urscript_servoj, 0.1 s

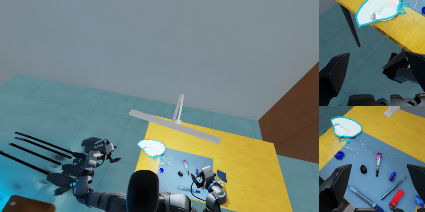R joints 22 -36 -67 -48 22 74 77, 163 -274 203, 74 33 -59, 37 -93 -6, 82. L joints -24 78 -16 13 -39 15 -66, 293 228 133, 37 -67 -64, -86 -50 2, 82. Camera -56 -37 1079, 62 -1 -78, 1 -100 2
servoj([0.3764, -0.6276, -1.1625, -0.8298, 0.3897, 1.2851, 1.3462]) # right
rq_move(0) # right
servoj([-0.4103, 1.3630, -0.2732, 0.2315, -0.6843, 0.2614, -1.1565]) # left
rq_move(0) # left

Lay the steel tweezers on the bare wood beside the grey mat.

servoj([0.3167, -0.6235, -1.0676, -0.7959, 0.3923, 1.2696, 1.3278]) # right
